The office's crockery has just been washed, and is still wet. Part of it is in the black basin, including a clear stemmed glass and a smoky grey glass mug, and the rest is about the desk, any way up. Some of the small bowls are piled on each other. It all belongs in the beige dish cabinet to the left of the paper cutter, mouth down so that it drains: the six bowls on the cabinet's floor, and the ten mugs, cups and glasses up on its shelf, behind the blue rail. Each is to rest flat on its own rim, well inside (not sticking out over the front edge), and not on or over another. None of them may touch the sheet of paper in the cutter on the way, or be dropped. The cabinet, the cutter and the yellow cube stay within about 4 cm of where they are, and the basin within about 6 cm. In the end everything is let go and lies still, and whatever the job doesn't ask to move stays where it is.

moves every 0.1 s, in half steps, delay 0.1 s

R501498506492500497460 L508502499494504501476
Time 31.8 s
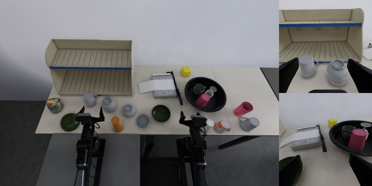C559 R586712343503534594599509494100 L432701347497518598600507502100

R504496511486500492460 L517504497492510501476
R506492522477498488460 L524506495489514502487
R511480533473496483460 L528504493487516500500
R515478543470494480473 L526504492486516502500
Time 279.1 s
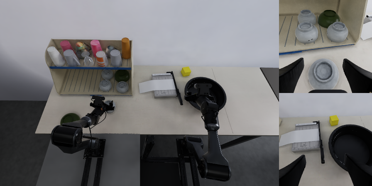C559 R588685364501565576600499499080 L446724371515557581598500481080

hold
L502518501
L505534504
L505546504
L502548507
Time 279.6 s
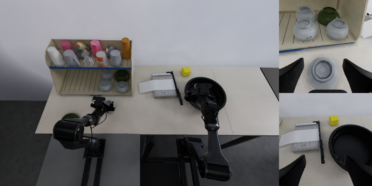C559 R588685364501565576600499499080 L447728371516558580598500481080

L501544508
L500538510
L500532510502500501500
L500528507
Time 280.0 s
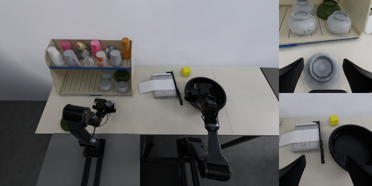C559 R588685364501565576600499499080 L448736372516558580598499481080

L498520506
L498516506
L498508506
L496502505
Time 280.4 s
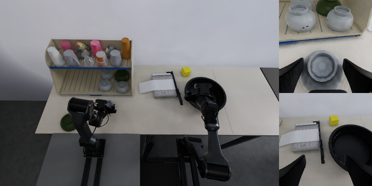C559 R588685364501565576600499499080 L448741373516558580598499481080

L498498503
L498498503
L498498503500498503460
L498498503500498503460
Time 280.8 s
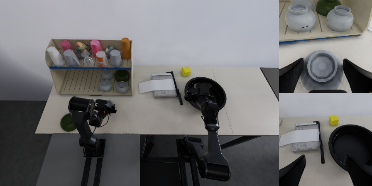C559 R588685364501565576600499499080 L448741373516558580598499481073

L499498502499500502460
L498504499497500500460
L498502499497500500460
L500502500499500502460
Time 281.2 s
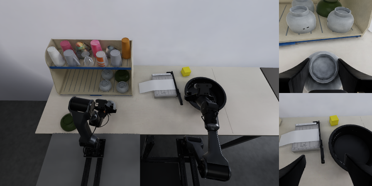C559 R588685364501565576600499499080 L448740373516557580598500481055

L502484501
L499466502503500500490
L499446502
L500426507508500499490
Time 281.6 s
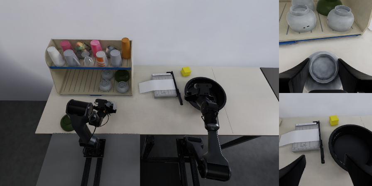C559 R588685364501565576600499499080 L448739372515560579598500481055

L502440511510500497490
L502460511510500497490
L503476512508500496490
L503478512510500497490
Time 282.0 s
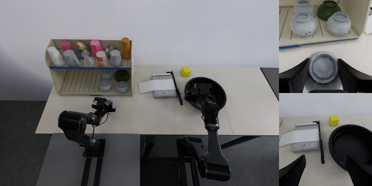C559 R588685364501565576600499499080 L447733371515560579598501481055

L502478514510500497490
L504478515510500497490
L502480514510500497490
L502484511507500498490
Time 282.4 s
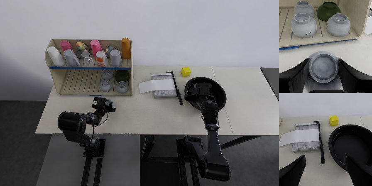C559 R588685364501565576600499499080 L447732372515559579598501481055

L502490507
L502496504
hold
hold
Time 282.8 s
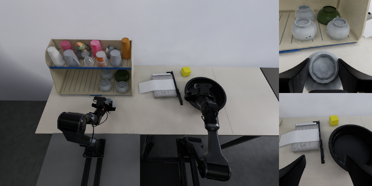C559 R588685364501565576600499499080 L448730373516557581598500481055

hold
hold
L483500510499494502490
L466498522499488502490
L448496534498482503490
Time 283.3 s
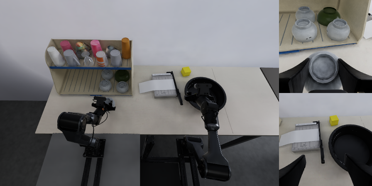C559 R588685364501565576600499499080 L447730374515556582598500482055

L437500538495480504490
L431502539492480504490
L430502538492480504490
L430502538492480504490
